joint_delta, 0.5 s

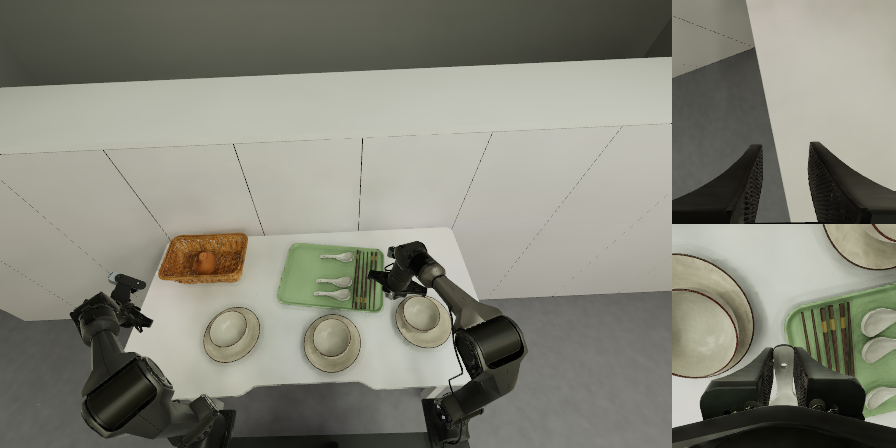R joints 18 92 -67 3 65 37, 296 -199 170, 3 10 -99, 36 93 10, 15. L joints 46 80 -56 -2 40 62, 257 548 209, 37 34 -87, -22 -88 -43, 26. Camera -115 -40 987, 65 0 -76, -4 -100 -3

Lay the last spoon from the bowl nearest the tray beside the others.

R543607394451475324485 L500500500500500500501
